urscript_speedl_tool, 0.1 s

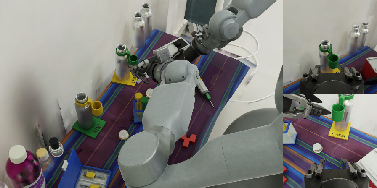R 88 1025 906, -61 79 -3, -5 0 100, 40. L -18 933 876, -43 57 70, 86 3 51, 48. Camera 1068, 0 78 62, 100 0 0

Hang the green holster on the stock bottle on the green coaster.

speedl(in_tool([0.000, 0.000, 0.000, 0.00, 0.00, 0.00]), a=5) # right
rq_move(148) # right
speedl(in_tool([-0.007, 0.028, 0.004, 0.00, 0.00, 0.00]), a=5) # left
rq_move(127) # left
